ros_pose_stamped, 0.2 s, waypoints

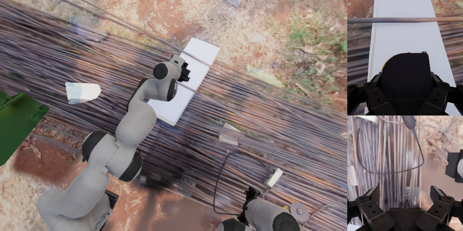R 332 -300 424, 2 -1 -100, -100 -4 -2, 85. L 844 198 227, 49 -11 -86, -16 -99 3, 72. Camera 334 6 1292, 24 11 -96, 42 -91 0
right_pose: {position: {x: 0.3316, y: -0.2999, z: 0.4242}, orientation: {x: -0.720, y: 0.694, z: -0.008, w: 0.004}}
right_gripper: {position: 0.0850}
left_pose: {position: {x: 0.8443, y: 0.1979, z: 0.2266}, orientation: {x: 0.962, y: -0.076, z: 0.259, w: 0.034}}
left_gripper: {position: 0.0717}

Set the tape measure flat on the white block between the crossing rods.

left_pose: {position: {x: 0.8905, y: 0.1874, z: 0.2053}, orientation: {x: 0.959, y: -0.073, z: 0.272, w: 0.040}}
left_gripper: {position: 0.0315}
